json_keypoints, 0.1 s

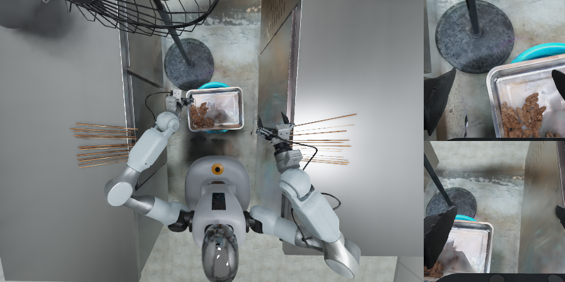R 537 -210 865, 79 12 -59, 16 -99 1, 92. L 665 205 567, 55 -10 -83, -14 -99 3, 92. Camera 530 20 1600, -14 2 -99, 0 -100 -2
{"right": {"points": [441.8, -225.1, 935.9, 528.3, -155.0, 864.2, 545.9, -265.8, 864.9]}, "left": {"points": [598.6, 217.3, 666.4, 656.9, 149.2, 568.8, 673.1, 260.2, 565.6]}}

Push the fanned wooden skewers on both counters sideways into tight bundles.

{"right": {"points": [439.9, -228.1, 939.1, 526.3, -159.3, 866.0, 543.1, -270.2, 867.5]}, "left": {"points": [598.2, 217.6, 676.7, 655.0, 148.6, 579.0, 673.1, 259.3, 575.8]}}
